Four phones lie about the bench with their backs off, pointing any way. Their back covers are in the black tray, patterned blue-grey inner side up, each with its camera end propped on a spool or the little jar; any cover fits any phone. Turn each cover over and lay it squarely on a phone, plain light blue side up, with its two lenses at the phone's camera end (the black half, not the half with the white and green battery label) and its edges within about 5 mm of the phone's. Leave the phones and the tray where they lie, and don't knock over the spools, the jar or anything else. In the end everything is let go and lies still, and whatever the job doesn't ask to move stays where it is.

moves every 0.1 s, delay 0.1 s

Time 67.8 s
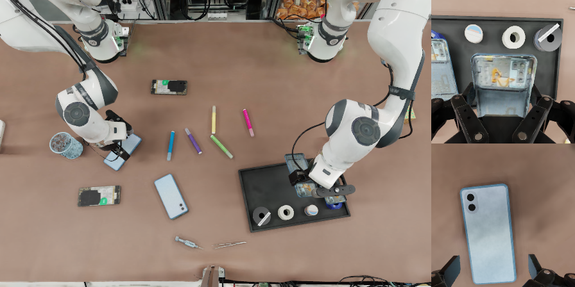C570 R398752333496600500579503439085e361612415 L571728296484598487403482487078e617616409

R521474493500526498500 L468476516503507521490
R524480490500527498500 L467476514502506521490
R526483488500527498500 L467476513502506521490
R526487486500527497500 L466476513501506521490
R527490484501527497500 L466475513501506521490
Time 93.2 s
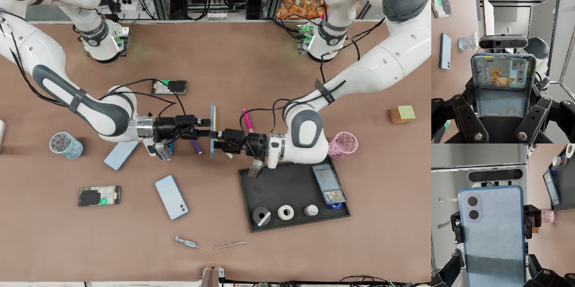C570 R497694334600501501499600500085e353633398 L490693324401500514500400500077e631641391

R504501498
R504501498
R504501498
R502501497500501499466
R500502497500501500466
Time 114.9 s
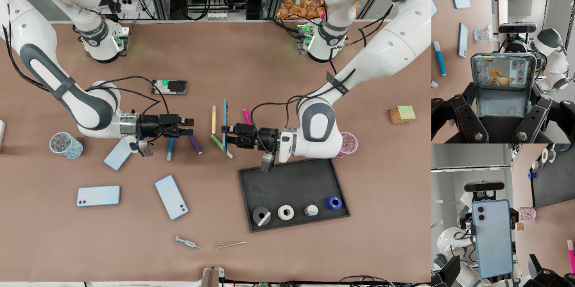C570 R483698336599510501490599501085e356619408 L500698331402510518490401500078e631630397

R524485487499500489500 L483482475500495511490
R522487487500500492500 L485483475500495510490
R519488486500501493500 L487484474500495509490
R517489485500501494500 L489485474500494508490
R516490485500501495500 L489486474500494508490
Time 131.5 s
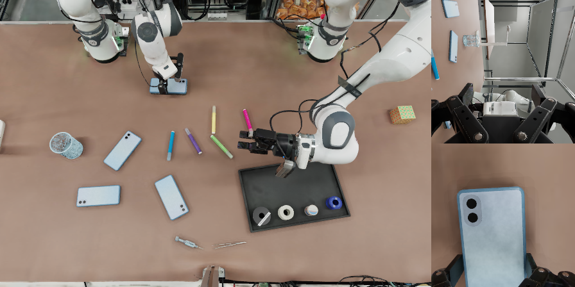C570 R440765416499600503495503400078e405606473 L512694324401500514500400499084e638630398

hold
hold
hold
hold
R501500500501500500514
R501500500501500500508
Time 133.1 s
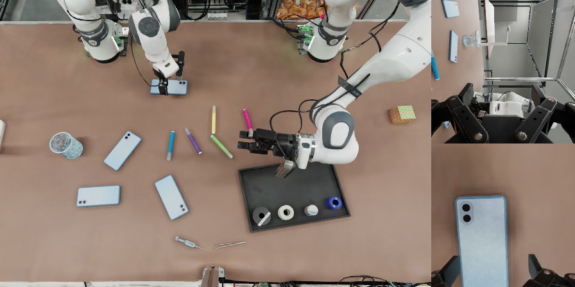C570 R443755411498600499497498400085e399603476 L512694324401500514500400499084e638630398

R508467534505502499500
R510468533505502501500
R510470528502501502500
R510469521500502503500
R506473515498503504500
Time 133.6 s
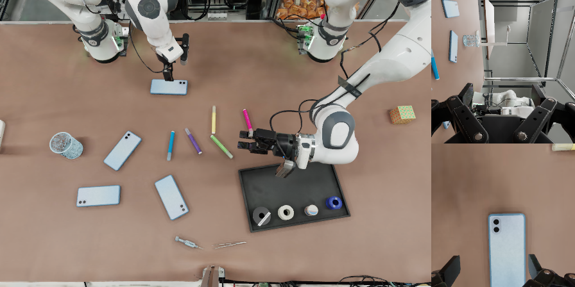C570 R451740420503600504498504400085e386598481 L512694324401500514500400499084e638630398

R503477513498504504500
R496487509498504504500
R491496506499504503500
R487502504500505503500
R486504504501505503500
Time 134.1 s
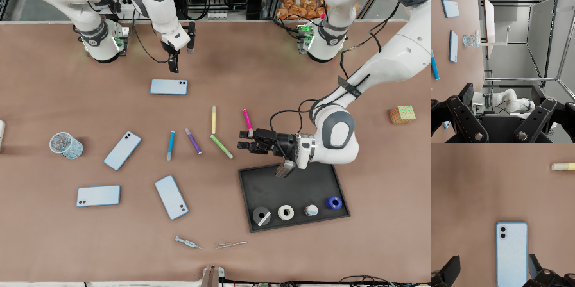C570 R456732423502600501500501400085e384600492 L512694324401500514500400499084e638630398

R486505505502505503500
R486504505501505503500
R488504504501504502500
R489504504500503502500
R489504504500503502500
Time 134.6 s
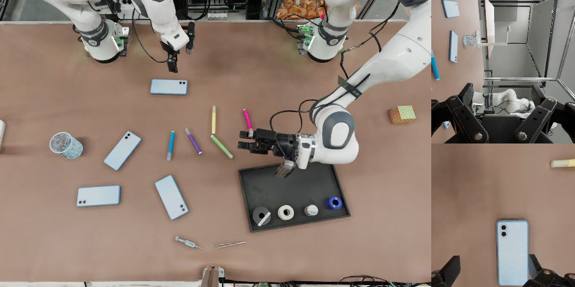C570 R455732423501600502498502400085e384600492 L512694324401500514500400499084e638630398

R489505504500503502500
R490504502500502502500
R492503501
R496502500
hold
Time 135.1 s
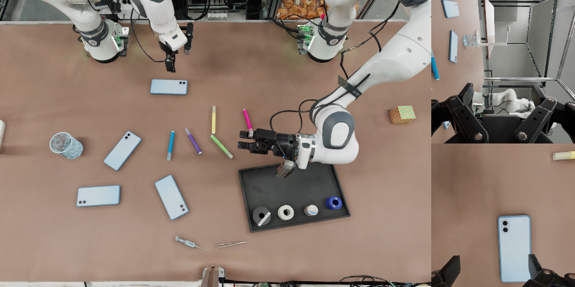C570 R453733424499600503496503400085e383600493 L512694324401500514500400499084e638630398

hold
hold
hold
hold
hold
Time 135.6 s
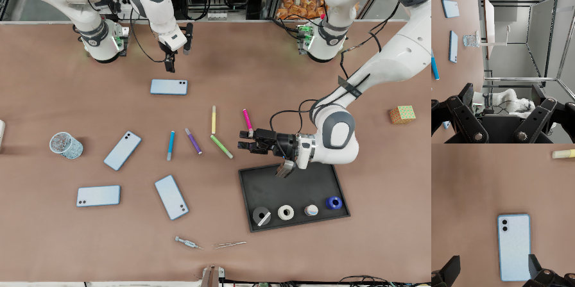C570 R453733424499600503495503400085e383601493 L512694324401500514500400499084e638630398

hold
hold
hold
hold
hold
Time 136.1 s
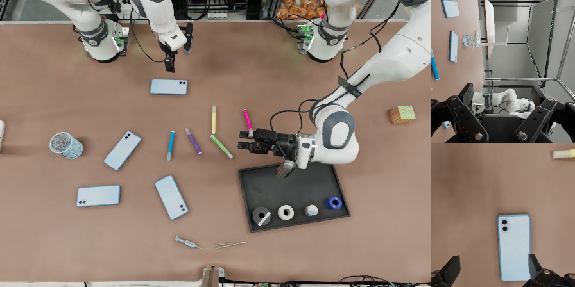C570 R453733424499600503495503400085e383601493 L512694324401500514500400499084e638630398

hold
hold
hold
hold
hold
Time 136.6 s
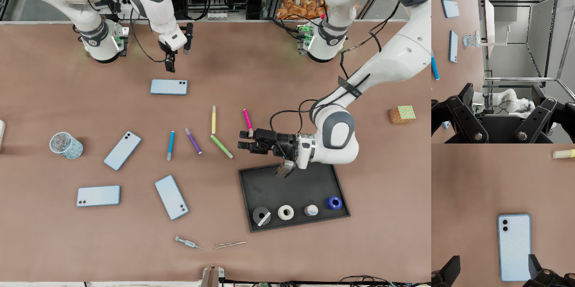C570 R453733424499600503496503400085e383601493 L512694324401500514500400499084e638630398

done
